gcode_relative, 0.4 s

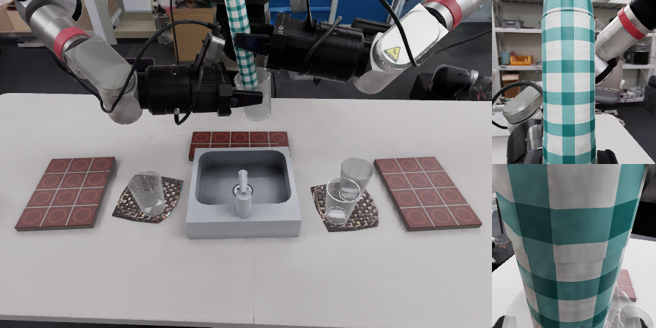R 259 33 266, -22 97 -9, 97 22 4, 66. L 259 18 369, -14 -98 14, -99 14 3, 32. Camera 811 32 600, -72 -1 -69, -2 100 0

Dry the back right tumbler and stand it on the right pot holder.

T1 G91 G1 X-1.0 Y4.3 Z-22.8 A-0.1 B0.5 C-2.6 S25.4
T2 G91 G1 X0.1 Y-3.7 Z22.9 A-0.3 B-0.5 C2.6 S0.0
